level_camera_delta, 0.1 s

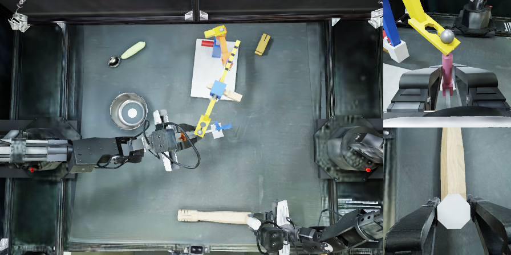R 157 799 -216, -71 71 0, -1 0 100, 28. L 3 686 40, 92 34 21, 21 2 -98, 9. Camera 855, -2 100 8, 100 2 0

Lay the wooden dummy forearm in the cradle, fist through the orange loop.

R500469506498501501472 L500500500500500500491
